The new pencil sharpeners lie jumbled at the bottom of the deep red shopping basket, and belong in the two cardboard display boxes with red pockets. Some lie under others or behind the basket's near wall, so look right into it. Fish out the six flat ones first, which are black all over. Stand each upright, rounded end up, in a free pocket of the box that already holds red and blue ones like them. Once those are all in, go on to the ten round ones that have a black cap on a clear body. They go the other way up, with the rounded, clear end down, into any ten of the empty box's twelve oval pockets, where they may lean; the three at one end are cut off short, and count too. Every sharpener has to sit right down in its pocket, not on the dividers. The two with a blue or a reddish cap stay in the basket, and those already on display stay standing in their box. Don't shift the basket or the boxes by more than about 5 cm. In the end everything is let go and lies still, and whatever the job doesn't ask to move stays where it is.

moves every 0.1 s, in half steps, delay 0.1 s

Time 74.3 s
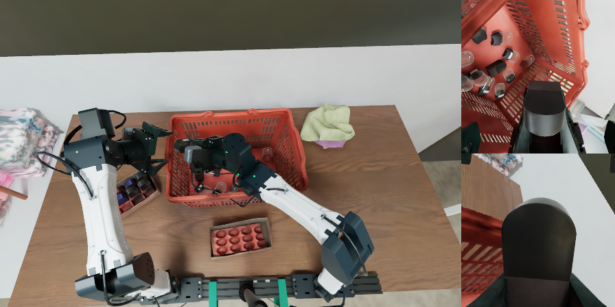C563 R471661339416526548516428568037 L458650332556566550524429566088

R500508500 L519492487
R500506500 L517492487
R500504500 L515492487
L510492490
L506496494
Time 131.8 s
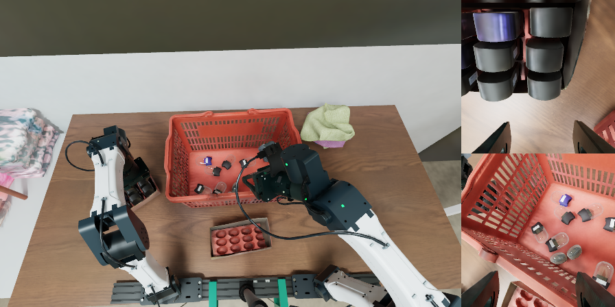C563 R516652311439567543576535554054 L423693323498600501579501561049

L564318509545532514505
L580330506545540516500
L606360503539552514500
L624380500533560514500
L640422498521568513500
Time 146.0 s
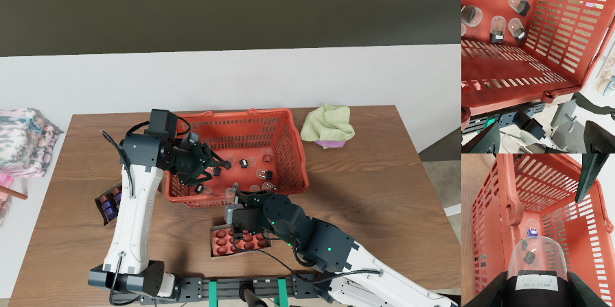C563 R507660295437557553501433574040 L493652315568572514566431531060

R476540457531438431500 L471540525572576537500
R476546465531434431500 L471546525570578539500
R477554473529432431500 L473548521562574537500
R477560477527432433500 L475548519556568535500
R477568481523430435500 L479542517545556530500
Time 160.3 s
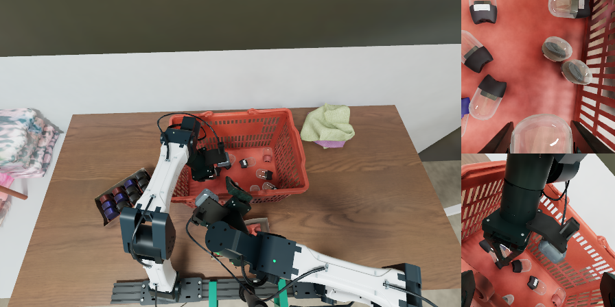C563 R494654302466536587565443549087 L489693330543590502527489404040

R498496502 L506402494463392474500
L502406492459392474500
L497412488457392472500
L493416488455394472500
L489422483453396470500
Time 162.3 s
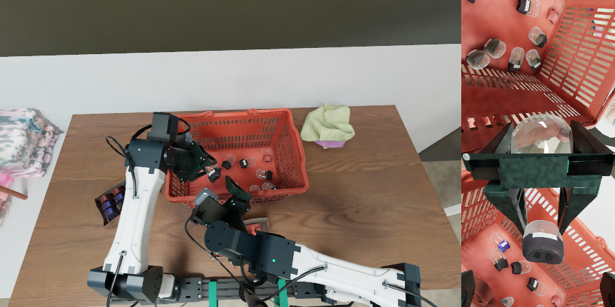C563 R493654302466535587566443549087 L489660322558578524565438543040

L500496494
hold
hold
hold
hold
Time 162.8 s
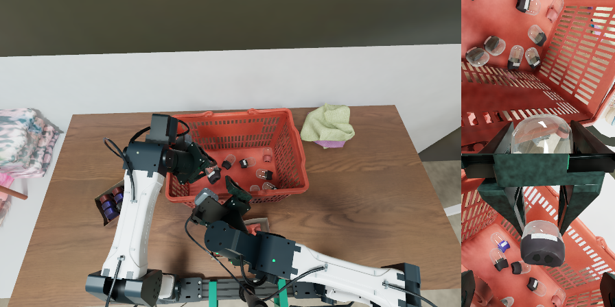C563 R493654302466535587566443549087 L489659320558577525565437543040

hold
R495504516494506502500
R491506532488510507500
R486516547486510507500
R482526553488506507500
R482526541492500504495
R481522529494498502495
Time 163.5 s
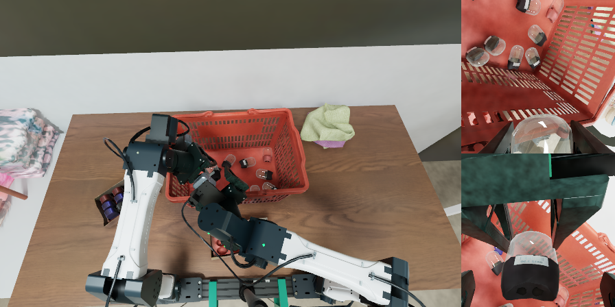C563 R492655311471539588571447547086 L489659320558577525565437543040

R485510511496496502490
R490504504498496502490
R494502500500496500490
R496502498500496500490
R498504498498498498490
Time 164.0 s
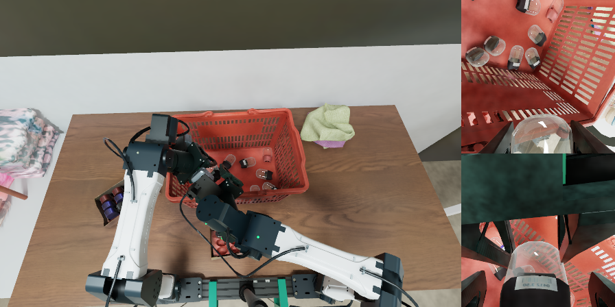C563 R490657314470539587572450548069 L489659320558577525565437543040

R498506498498498498490
R500504498498498498490
R500504498500498498490
R500504500500500498490
R502504500500500498490
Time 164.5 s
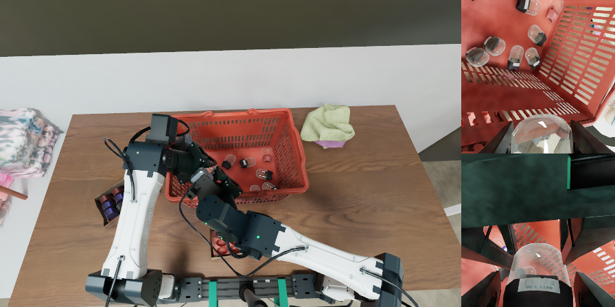C563 R489657314469540586572450549048 L489659320558577525565437543040

R502504500500500498490
R502504500500500498490
R500504498500500498490
R500504498500500498490
R500504498500500498495
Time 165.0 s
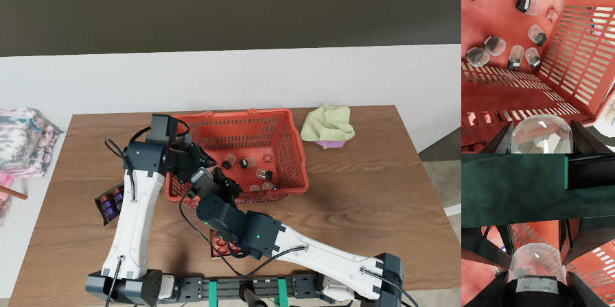C563 R490657314469539587572450548040 L489660320558577525565437543040

R500504498500500498495
R500504500500500498495
R502504500500500498505
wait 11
L500500500500500502521
L500500500500500502521
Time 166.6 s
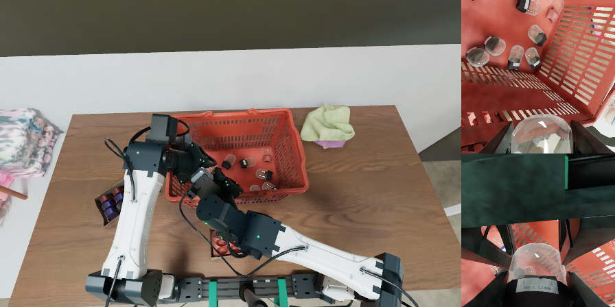C563 R490657314469540587571449548040 L489660320558577525565437543044

L498500502500500500512
R498490500500502506500
R498488500500502506500
R498488500500502506500
R505480476500494498500 L480476493504504504500
R512474453499488488500 L461454486506508506500
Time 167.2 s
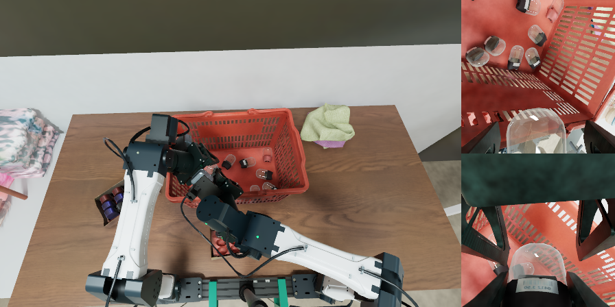C563 R490659314471541586569447549040 L489659320558578524565438544060

R513466429501470468500 L452456504529530519500
R508450414504454456500 L455476524549552532500
R504448420506440448500 L468510533554570545500
R498458424505432444500 L470528537556578553500
R493478428505426440500 L474536539555582559500
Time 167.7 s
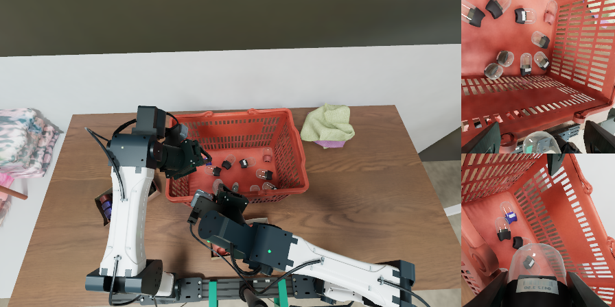C563 R495660301469555578536431563040 L483653321554580526580441514060

R489488427503422438500 L478536541555586561500
R489500431503418438500 L482532541551582556500
R489506435501416438500 L486530537548580554500
R487524439499414438500 L487524529538564546500
R483536443497412438500 L489520524528552537500
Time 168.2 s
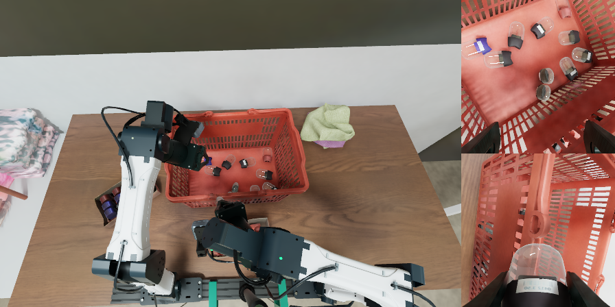C563 R498662290467572561473431567040 L480659327542586528586472458060

R483554445495408440500 L491514516517532525500
R484564447491408442500 L493512514509520516500
R488570451489406445500 L495506512506510510500
R488578455484404447500 L498504510504506508500
R492588460480404451500 L500504510504504506500
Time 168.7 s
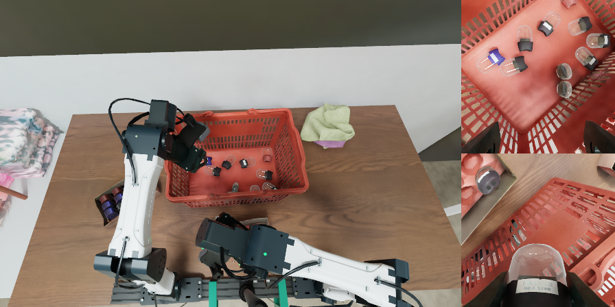C563 R498675281474588540419457541040 L479660329538588529580485441060

R496598460476404455500 L500504508502502506500
R498608462476416463500 L500504506
R504616462475426469500 L500502504
R501598470481448481500
R499576478484464491500
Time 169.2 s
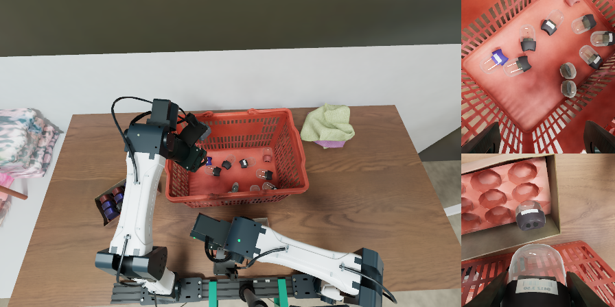C563 R499696276486598517401487496040 L479661330535589529579488440060

R499544484488478497500
R501526488490488498500
R498516490492492500500
R498514492494494500500
R498514492494496500500
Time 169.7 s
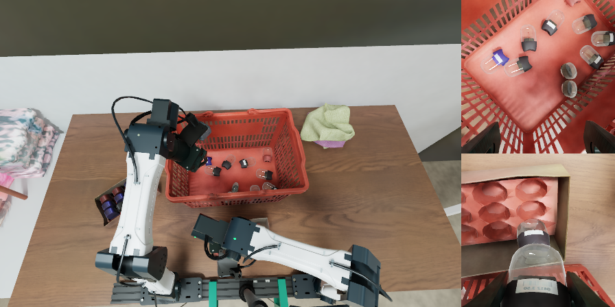C563 R499700275486598513401487489040 L479661330535589529579488440060

R498514492494496500500
R498512494
R500508496
hold
hold
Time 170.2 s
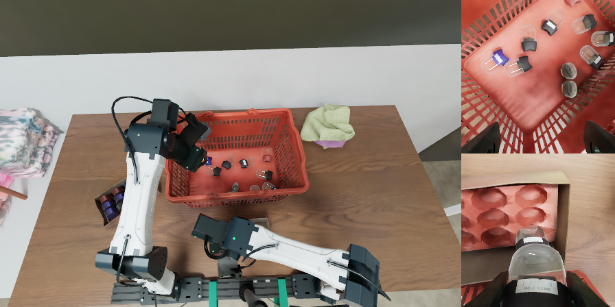C563 R498701274486598510402487488040 L479661330535589529579488440060

hold
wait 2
R498520502498502494500
R496540504499504488500
R496556504497504484500
R494556504497502486500
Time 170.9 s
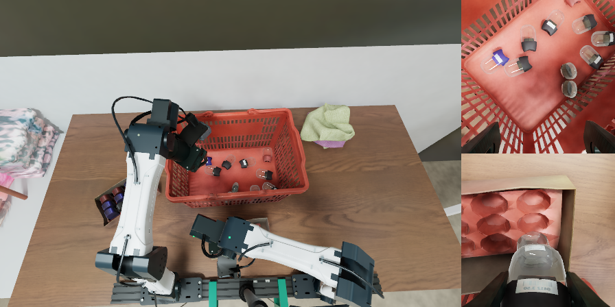C563 R498706274490599509401491488040 L479661330535589529579488440060

R496546504499502488500
R496542504498502490500
R498534504498502492500
R498530504500502492500
R498526502500502494500
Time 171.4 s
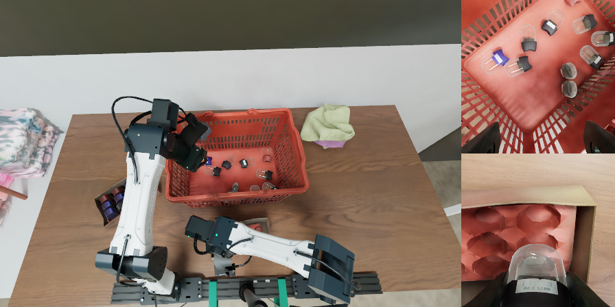C563 R497716275498600506401499488040 L479661330535589529579488440060

R498524504500502494500
R498524504500502494500
R498524502500502494500
R498520504
R498514502
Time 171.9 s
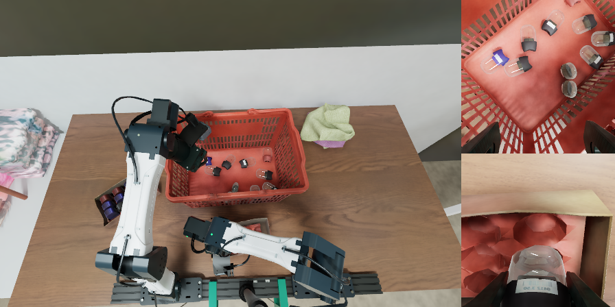C563 R497721275502600504401503488040 L479661330535589529579488440060

R500506502
R502504502
hold
hold
hold
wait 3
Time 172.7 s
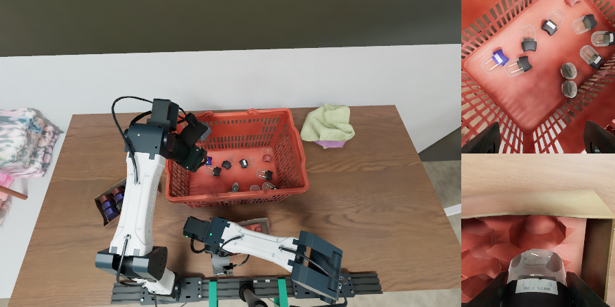C563 R497723275502600504401503488040 L479661330535589529579488440060

hold
R500500500500500498514
R500500500500500498505
hold
R496496502
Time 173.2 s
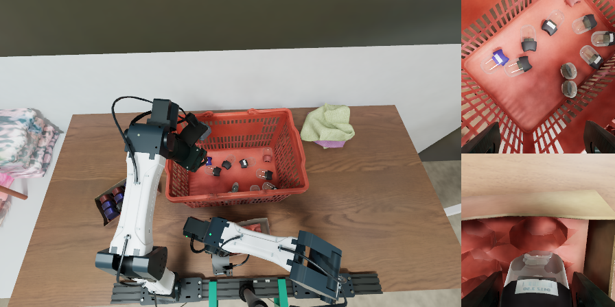C563 R497723275503600504401504489047 L479661330535589529579488440060

R496494502
R496494500
R496494502
R496496502
R498496502
R498474500
R500450500
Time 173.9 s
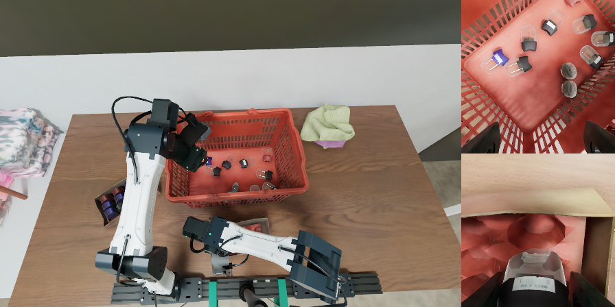C563 R497723275503600504401504489045 L479661330535589529579488440060

R494420502502502504500 L500514508504514508500
R492398504502502508500 L501526518505528518500
R497370512501518524500 L503548530509550532500
R503348518498534540500 L500564538512568545500
R513340527494550552526 L496572542514580551500
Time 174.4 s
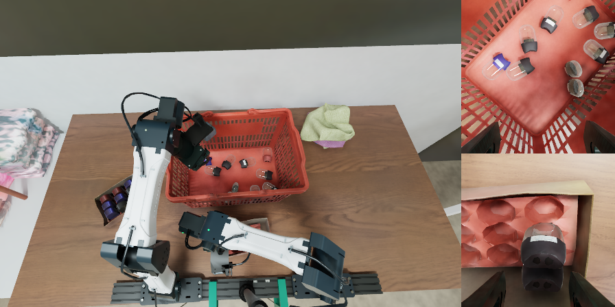C563 R498708276504600503400504493045 L481665333533591526570494429060

R515344527487558559526 L494570544516586553500
R521360527481564559513 L492570546514592553500
R523370527475566559500 L490570546512594553500
R520380535473568561500 L488578543508594552500
R520386541471570563500 L488582539504592550500
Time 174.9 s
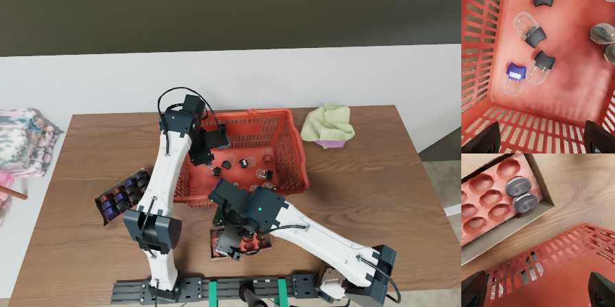C563 R503681285471596504410472534071 L483680342518597517524512404060

R516392551471570565500 L488588534502580544500
R517400557469568563500 L487590529502566536500
R519412565465566562500 L483596513499548528500
R521418571463564564500 L482610497493532522500
R519428567465556560500 L483616487491520518500
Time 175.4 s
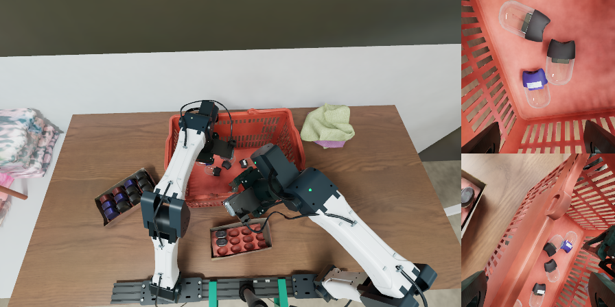C563 R508663303442580516455452575071 L484697349506598516480517403060

R519438557465546556500 L485614483489514514500
R512456537470532547500 L485592481491510512500
R509468524474522537500 L487576481492508510500
R502482500481510525500 L487552481492506508500
R498490490487502515500 L487536481492504508500
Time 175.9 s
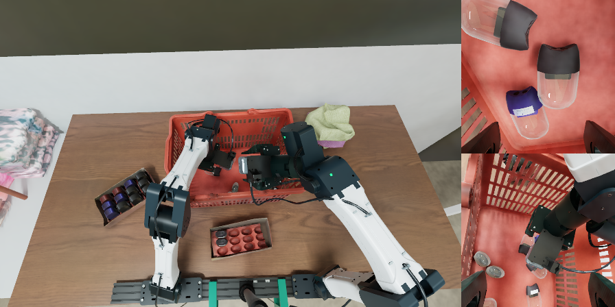C563 R512653318427563527494455589071 L483714349503599515474516405060

R497496486492498510500 L489524483494504508500
R497496486496498508500 L489522485494504508500
R499496488498498508500 L489520485494504508500
R499496488498496506500 L489520485494504506500
R501494488498496506500 L491518488496504506500
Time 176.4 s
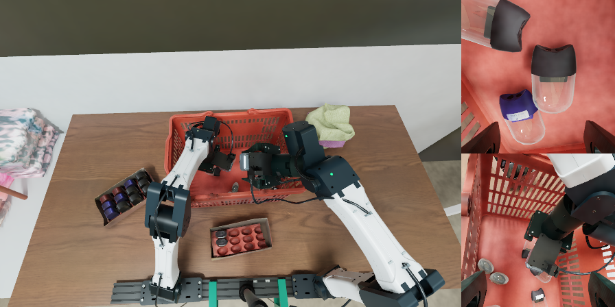C563 R512653318425561525497459591071 L483716348502599514473514405060

R500490492 L494512494
R500494494 L496504498
R500496496
hold
hold
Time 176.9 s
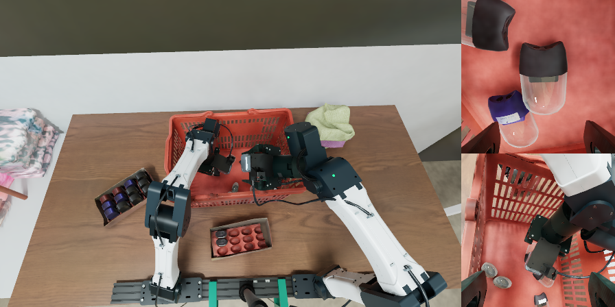C563 R512652316423560523497460592071 L482717347500599512471512405060

hold
L500504496496496500495
L498508492494492500495
L498522496494492500492
L500528504496492500495
L498546502492494502500
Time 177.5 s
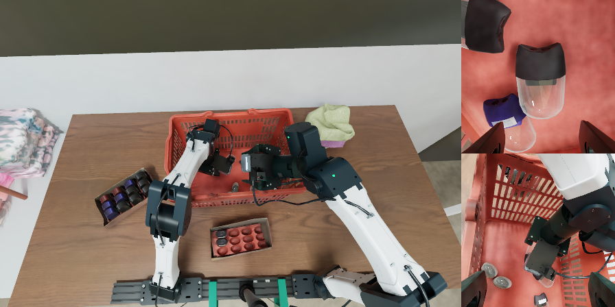C563 R512652316423560523497460592071 L482720347500599510472510405051

L498558502490494504500
L498550500492494504500
L498534502494494502500
L500512504
L500502504
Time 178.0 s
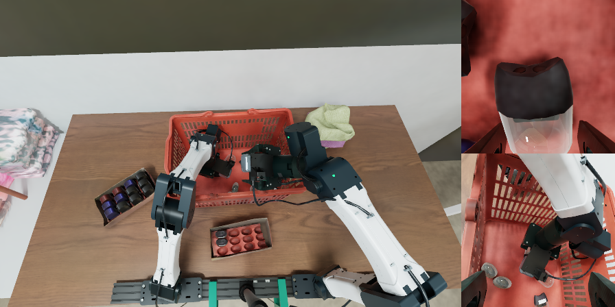C563 R512652316423560523497460592071 L481730346498600504472503404051

L502496506
L500496506
L502494506
L502494506
L502494506502496500495
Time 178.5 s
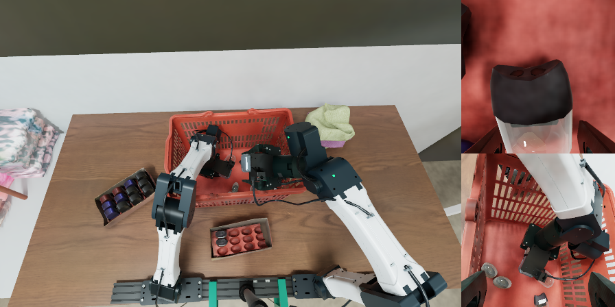C563 R512652316423560523497460592071 L481730346497600503473502404051

L502494506502498500495
L502496506502498500490
L502496506502500500490
L500496504502500500490
L500496502502500500490
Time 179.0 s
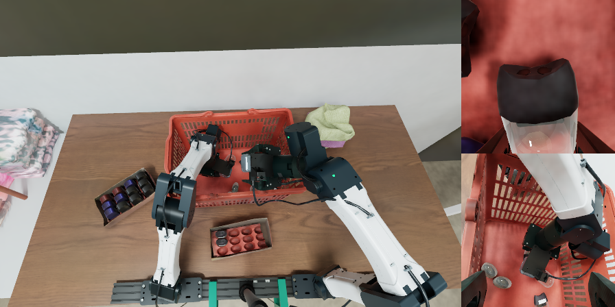C563 R512652316423560523497460592071 L481730347498600504474503403041

L500498502502500500495
L500498502502500500495
L500496502502500500495
L500498500500500500505
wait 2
R508502504488512503495 L502472498502500498500
R518504509474522507495 L502446494
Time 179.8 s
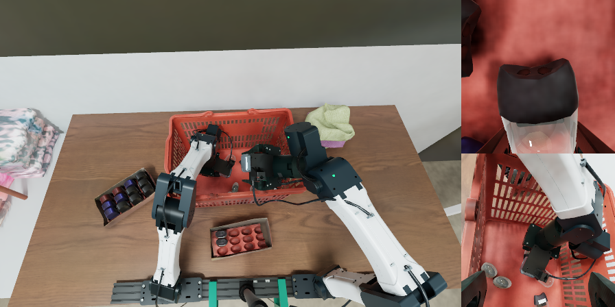C563 R512652316423560523497460592070 L481730347498600504474503403041

R527504513451538514492 L506402492514494495500
R533504516435548519495 L512362491525488489500
R534502512421556522500 L521330485539480480500
R530498511415558526500 L523328471543476474500
R521492515415558530500 L528346461544472466500
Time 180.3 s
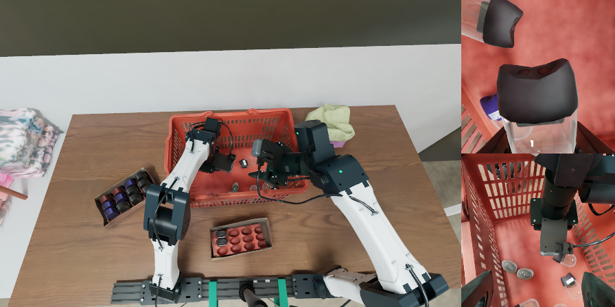C563 R519654319426562526526491596062 L483710346501598518480517403041

R515488519414560532500 L532360459544470460500
R509488516412558532500 L534372452542470452500
R503484516411558530500 L534374448542472448500
R497480518411558530500 L537378440543476442500
R493478518411558530500 L539384436543478440500
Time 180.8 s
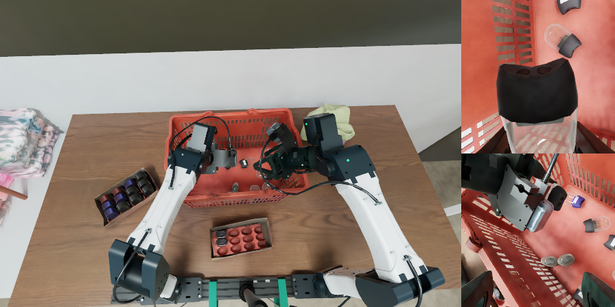C563 R523653323426563522558544569062 L488681341518581555507555417041

R489478516411556528500 L545402436533484443500
R487476515409556528500 L547418442524490449500
R481472515409556526500 L544448458512494464500
R479472515407556524500 L537468470501496476500
R473472515407556522500 L521488483499496488500
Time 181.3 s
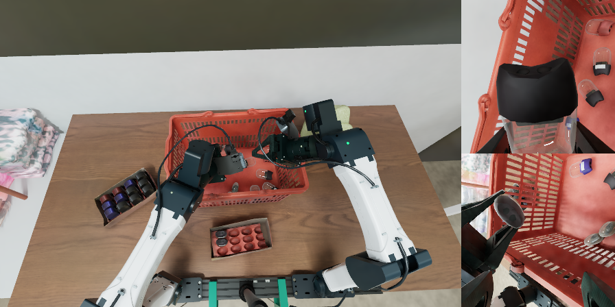C563 R523649326424564515565575510062 L498660333535557575532568434041

R469474515407556522500 L506492490498496492500
R461482512413550518500 L496492494500496496500
R457488510419546516500 L496492496
R450502506439532511500 L496492496
R446512502456522508500 L496492496
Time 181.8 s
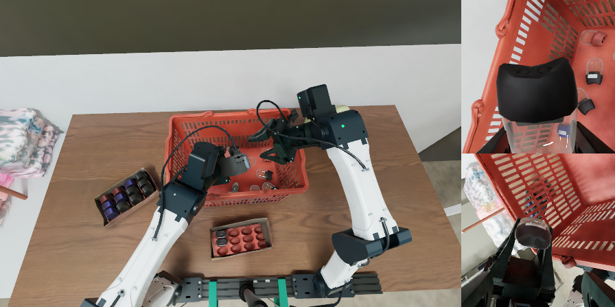C563 R518646330422562509549569446062 L500660331536556574535566433041

R458510498472512507500 L496492496
R474508499484506503500 L496492496
R484512499488502501500 L498492496
R486512499492498502500 L498494496
R486512499494496500500
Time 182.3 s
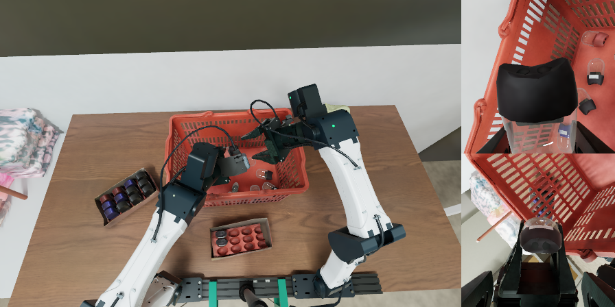C563 R514646330421561508543564437062 L500659331536555575536566434041

R486512497494496500500
R488510499496496500500
R492504498
R496498498
R498496498
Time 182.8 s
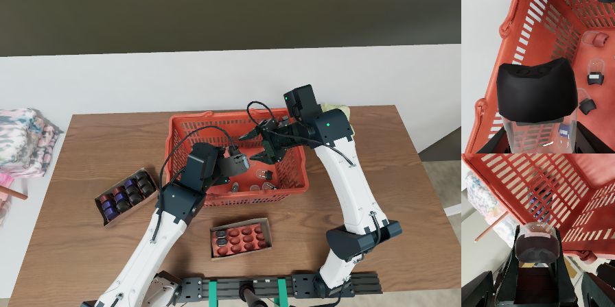C563 R513648330421562506544562436062 L500659331536555575536566434041

R500496498
R500496500
R500496500
hold
hold
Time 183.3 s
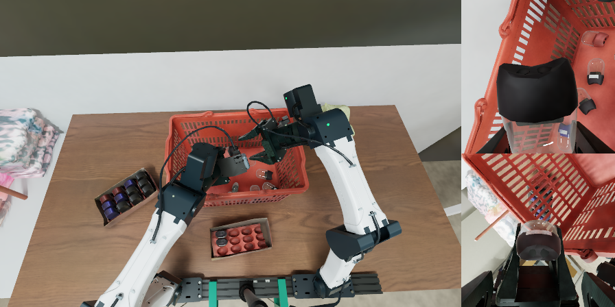C563 R513648330421561505544563436062 L500659331536555575536566434041

hold
R486510499504500500500
R470520501506502502500
R456536498
R458538490
R470524491500506496495
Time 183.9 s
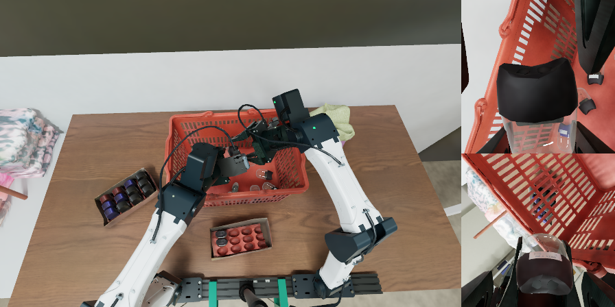C563 R505653331420560505545565439062 L500659331536556575536566434041

R482514493500508496495
R496502498502508498500
R506498498502508498500
R510494496502506498500
R510492494504506498500
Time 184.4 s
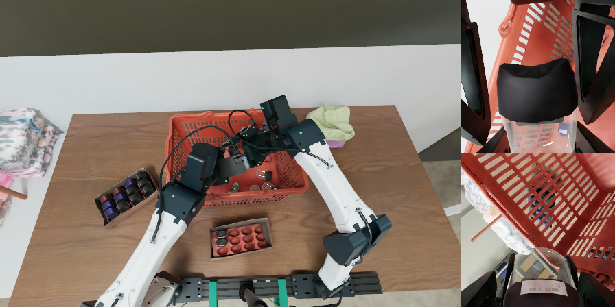C563 R501657331420560505545564437058 L500659331536556575536566434041

R510492494504506498500
R510492494504506498500
R508490496504504500495
R504492498502502500495
R502500500500500500490
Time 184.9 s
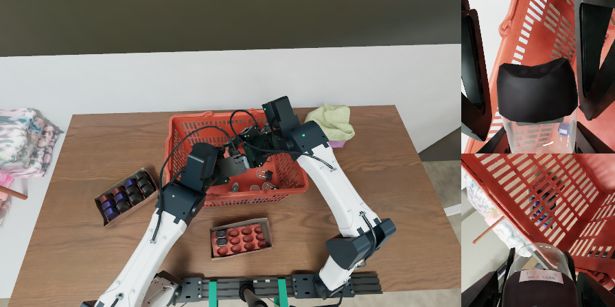C563 R502656330421561507544565438054 L500659331536556575536566434041

R500504502500500498490
R500502500500500498490
R502502502500500500490
R502500502500500500490
R502500502500500500490
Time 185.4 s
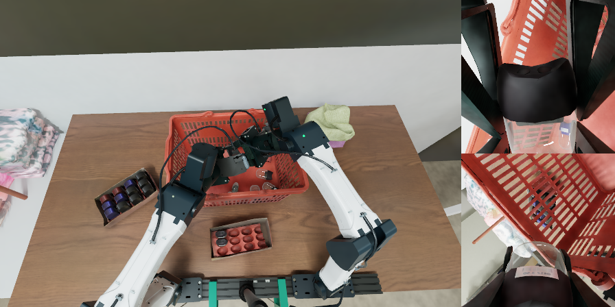C563 R502656330421561507544565438040 L499659331535555576536567435041

R502500502500500500495
R502500502500500500495
R500500502500500500495
R500500502500500500505
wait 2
L502502500500502500519
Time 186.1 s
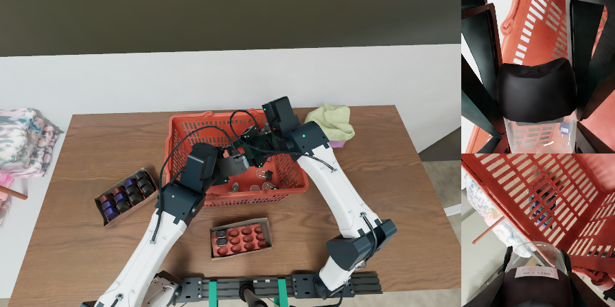C563 R502656330421561507544565438040 L499659331535555576536567435041

L502502500500502500519
L502502500500500500512
hold
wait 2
R515488483500498496500 L489490483
R532478465500498492500 L478476465500500500500
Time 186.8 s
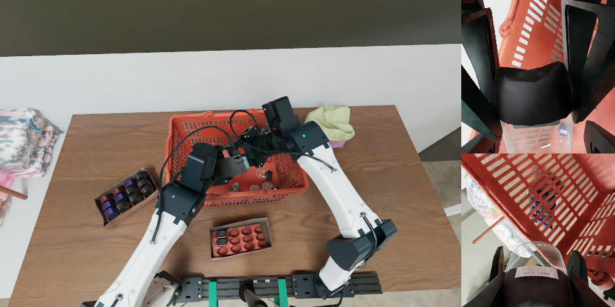C563 R502656329421561507544564437040 L500659331536555575536566434060

R530478423507490482500 L457456444494508492500
R523474387515484477500 L439438433491518482500
R514486363523478471500 L436434453493526468500
R503510352522472465500 L449436468498534458500
R502546362522468459500 L473458475500538462500
